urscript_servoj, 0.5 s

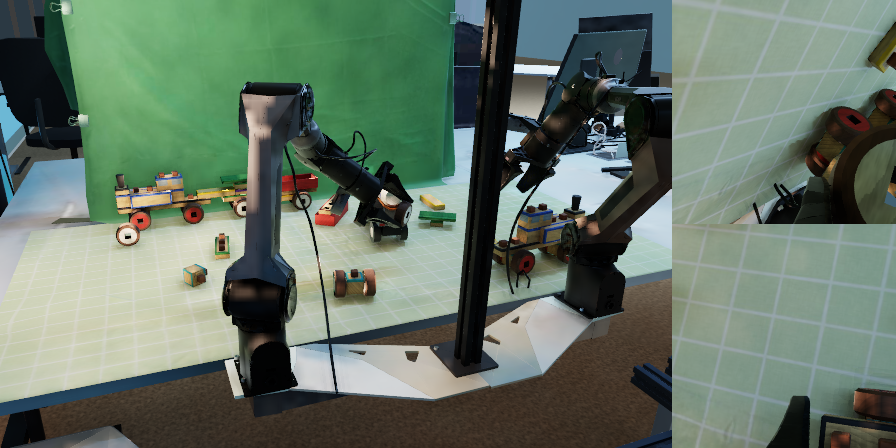R joints -18 49 -40 28 67 -36, 189 -258 176, 41 29 -86, 24 -95 -21, 74. L joints -31 105 -68 -65 54 -11, 266 -47 118, -11 -78 -61, 40 -60 69, 51. Camera -689 424 499, 88 -31 -36, -33 -94 0
servoj([-0.3130, 0.8558, -0.6912, 0.4918, 1.1757, -0.6327]) # right
rq_move(65) # right
servoj([-0.5391, 1.8388, -1.1822, -1.1349, 0.9358, -0.1964]) # left
rq_move(125) # left

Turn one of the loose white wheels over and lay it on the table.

servoj([-0.3107, 0.8382, -0.6555, 0.5972, 1.1637, -0.3827]) # right
rq_move(66) # right
servoj([-0.6329, 1.8022, -1.0180, -1.5220, 0.9634, 0.0018]) # left
rq_move(155) # left
